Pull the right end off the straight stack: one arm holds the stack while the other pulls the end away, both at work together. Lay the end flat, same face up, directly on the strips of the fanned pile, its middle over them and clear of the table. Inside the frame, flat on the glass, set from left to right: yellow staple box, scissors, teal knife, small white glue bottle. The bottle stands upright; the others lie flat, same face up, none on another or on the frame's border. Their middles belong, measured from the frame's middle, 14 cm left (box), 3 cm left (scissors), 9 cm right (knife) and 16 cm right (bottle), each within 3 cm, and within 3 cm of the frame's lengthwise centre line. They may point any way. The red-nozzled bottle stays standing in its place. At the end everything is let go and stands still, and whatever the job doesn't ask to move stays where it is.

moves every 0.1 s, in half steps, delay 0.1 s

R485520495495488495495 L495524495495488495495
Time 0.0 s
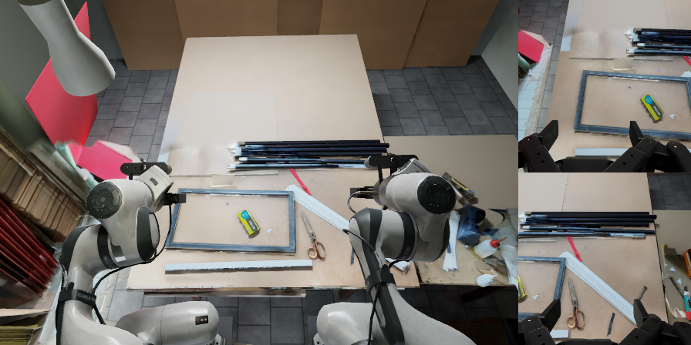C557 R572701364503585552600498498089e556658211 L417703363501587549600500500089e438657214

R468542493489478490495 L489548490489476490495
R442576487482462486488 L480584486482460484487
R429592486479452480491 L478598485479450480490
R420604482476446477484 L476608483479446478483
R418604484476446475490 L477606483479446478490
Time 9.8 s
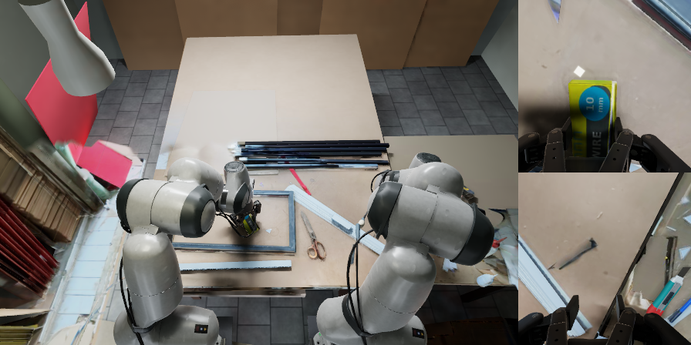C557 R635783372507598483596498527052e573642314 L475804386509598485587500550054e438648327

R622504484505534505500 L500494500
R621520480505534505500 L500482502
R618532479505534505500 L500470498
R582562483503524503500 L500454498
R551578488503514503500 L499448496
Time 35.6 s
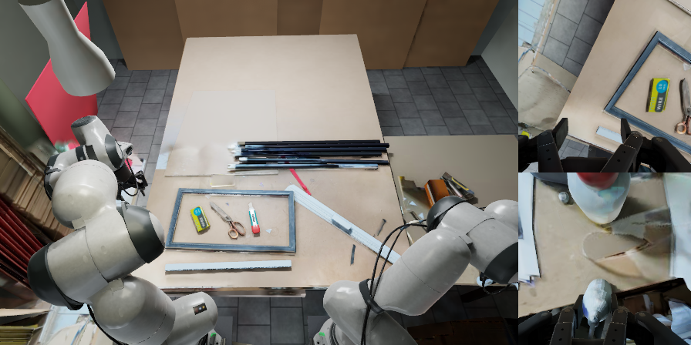C557 R704806324500600499595500470036e611667314 L373744385508598484590500543070e419633297

R500482500
R500468498
R497456497
R497450497
R496470499
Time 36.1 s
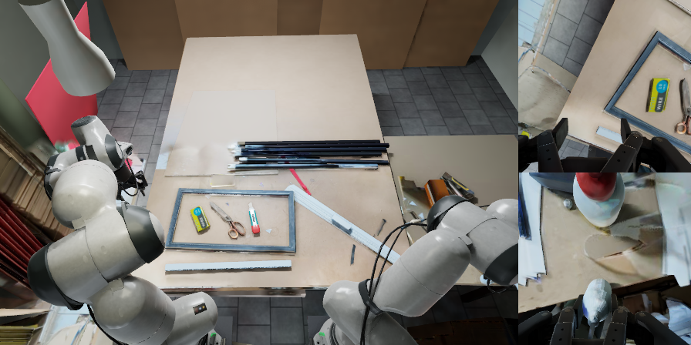C557 R705798324500600500595500470036e609664313 L373744385508598484590500543070e419633297

R496490499
R497506497
hold
hold
hold
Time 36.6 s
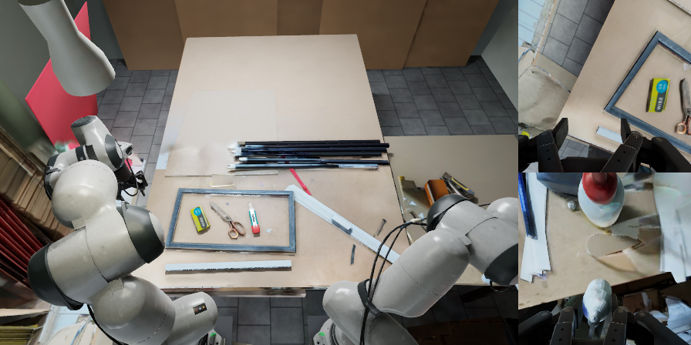C557 R705797324500600499595500470036e607661312 L373744385508598484590500543070e419633297

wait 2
R500474500
R498446500
R473410508
R446396515
R403422527
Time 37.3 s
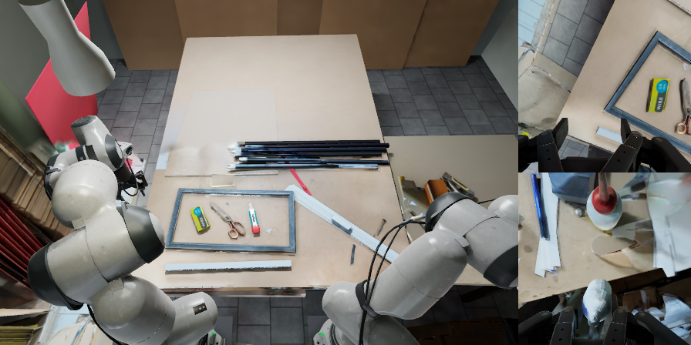C557 R702784325500600500595500470036e602655310 L373744385508598484590500543070e419633297

R379450534
R366486535498498499490
R371494536500496498490
R371500536500494500490
R371500536500494498490
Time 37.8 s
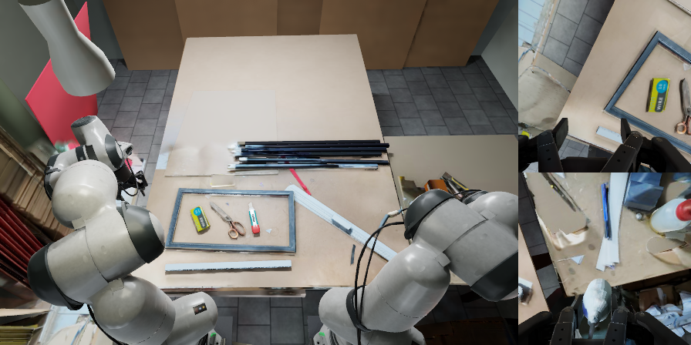C557 R671775335499600499596501472036e582639300 L373744385508598484590500543070e419633297

R369500539500494498490
R367500539
R371500536501496498490
R373500538501494498490
R370502541501494498490
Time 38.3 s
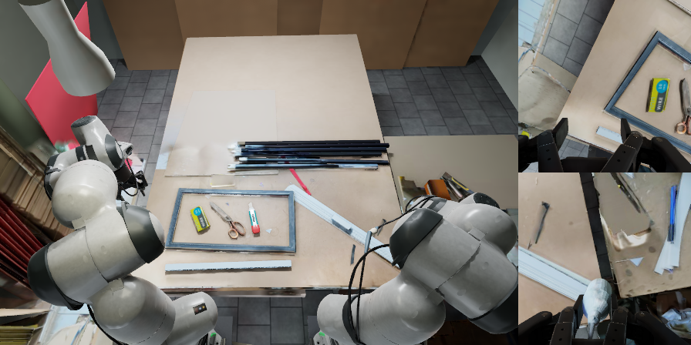C557 R636775345499600499597501477036e570632287 L373744385508598484590500543070e419633297

R372502542500496500490
R372502540500496500490
R372502540502494500490
R370500541501494498490
R370500541
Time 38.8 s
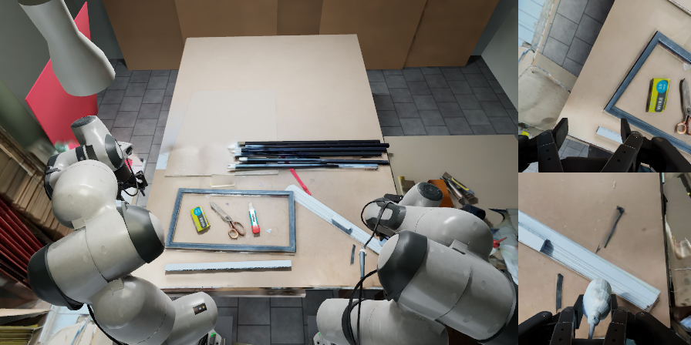C557 R599776356499600500598501482036e563629280 L373744385508598484590500543070e419633297

R370500542500496498490
R373502544502494500490
R368502543502494501490
R370504542
R369504545500496500490
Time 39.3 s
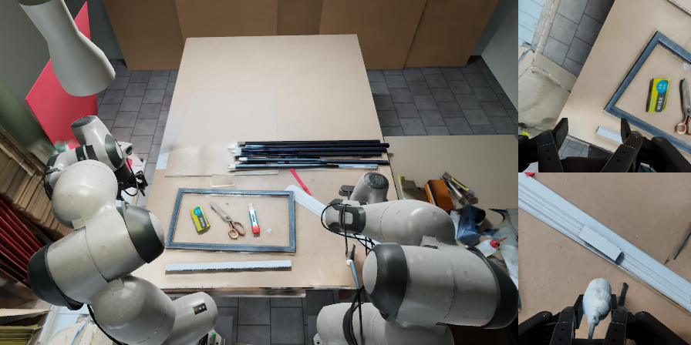C557 R568776366500600500599500487036e558629281 L373744385508598484590500543070e419633297

R369504547500494500490
R369504545
R371502544500496500490
R371502544498494500490
R369504545498494500490
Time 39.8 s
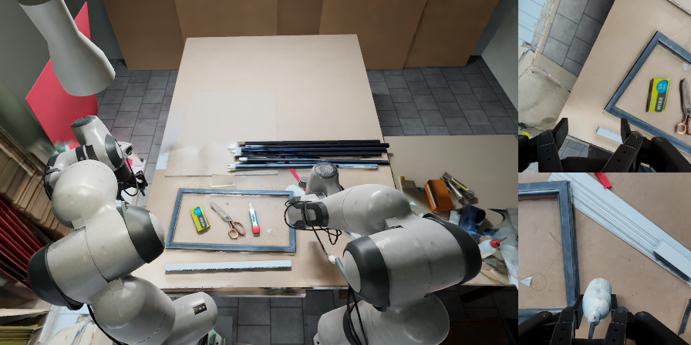C557 R533777376500600501600500492036e551631292 L373744385508598484590500543070e419633297

R371512544
R372518542
R392538537
R407554534
R452564522
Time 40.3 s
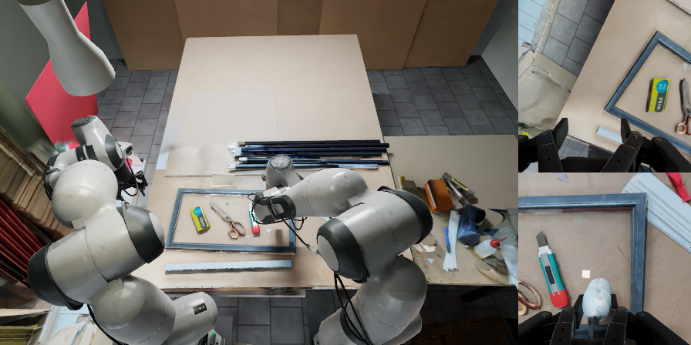C557 R500784386500600499600500494036e541638308 L373744385508598484590500543070e419633297

R480560513
R505540505
R501526504
R497514503
R497510503
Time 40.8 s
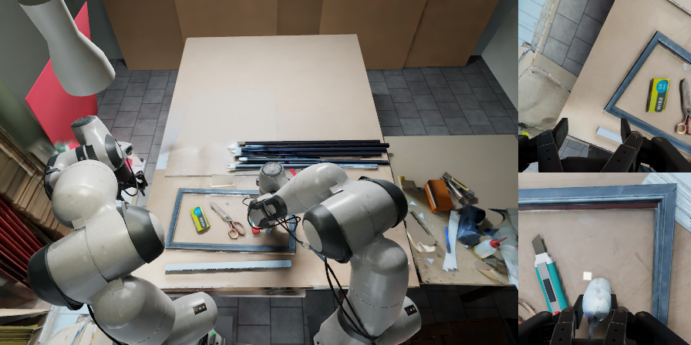C557 R498794388500600499600500494036e537644317 L373744385508598484590500543070e419633297

R499504504502500500520
R500502502502500500520
R499500502500500500520
R500500502500500500512
hold
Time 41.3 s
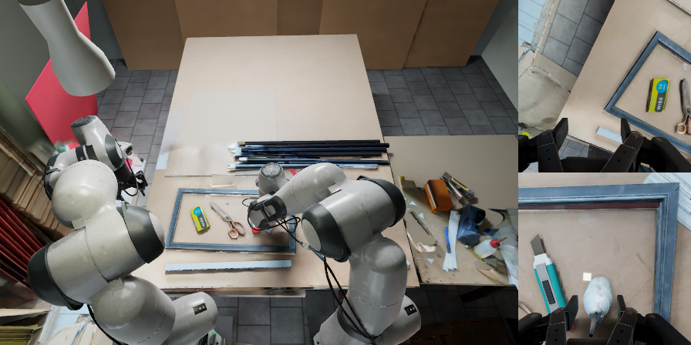C557 R497795388500600500600500493056e537644317 L373744385508598484590500543070e419633297

hold
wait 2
R500474500
R500446500
R500398498
R501372494
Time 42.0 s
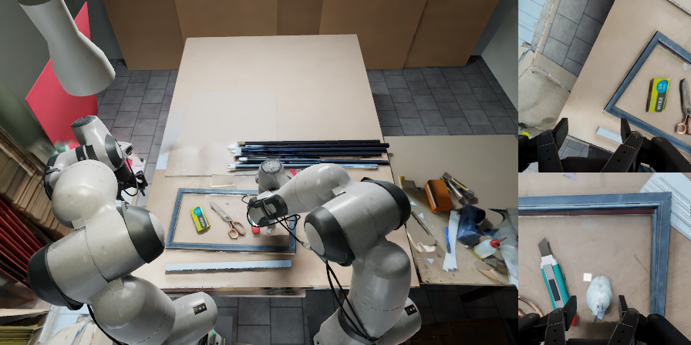C557 R497785389500600500600500494055e539640311 L373744385508598484590500543070e419633297

R512360489
R525364484
R553392473
R575418462
R574452464
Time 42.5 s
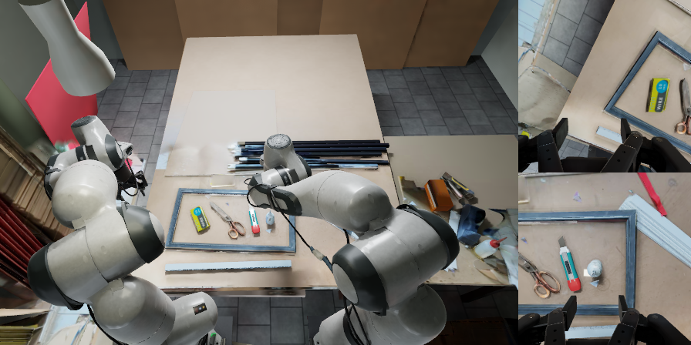C557 R505755385500600500600500494055e547631291 L373744385508598484590500543070e419633297

R555466471
R521486485
R507498494
hold
hold
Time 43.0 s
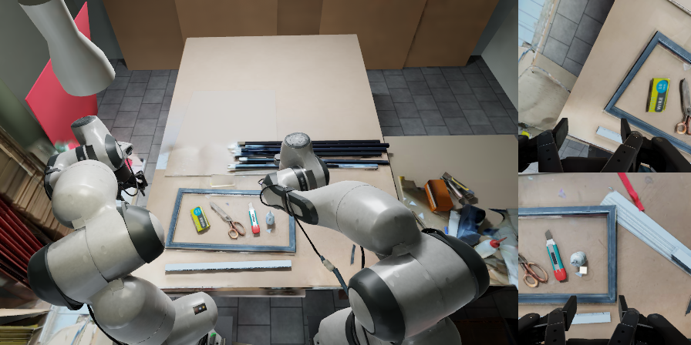C557 R514749381500600500600500494055e551629280 L373744385508598484590500543070e419633297

hold
hold
hold
hold
hold
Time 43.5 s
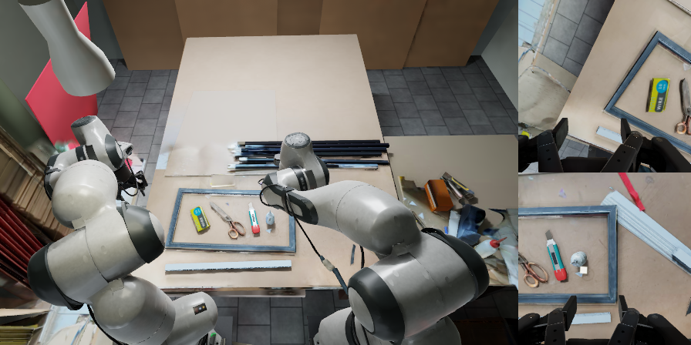C557 R514750381500600500600500494055e551629280 L373744385508598484590500543070e419633297

hold
hold
hold
hold
hold
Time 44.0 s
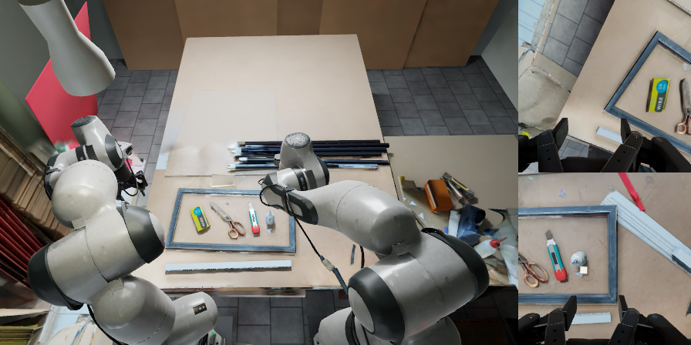C557 R514750381500600500600500494055e551629280 L373744385508598484590500543070e419633297

hold
hold
hold
hold
hold
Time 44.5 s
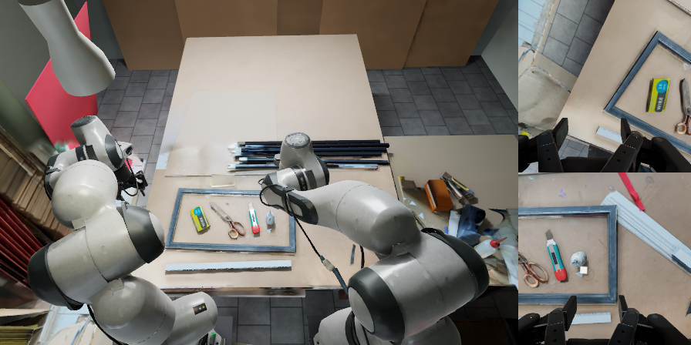C557 R514750381500600500600500494055e551629280 L373744385508598484590500543070e419633297

done
